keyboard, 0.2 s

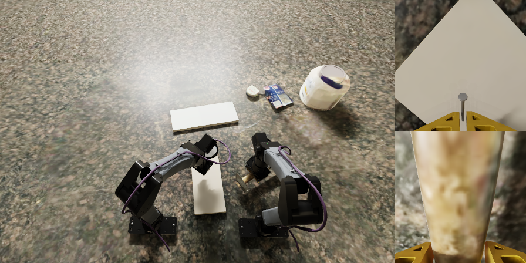R 249 925 342, 0 100 -1, 53 -1 -85, 33. L 12 913 378, 17 96 20, 76 0 -65, 1. Camera 986, -1 85 53, 100 1 0

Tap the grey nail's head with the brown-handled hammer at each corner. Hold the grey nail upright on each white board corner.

R> f18 s2 x33 L> a1 f12 s1 x1
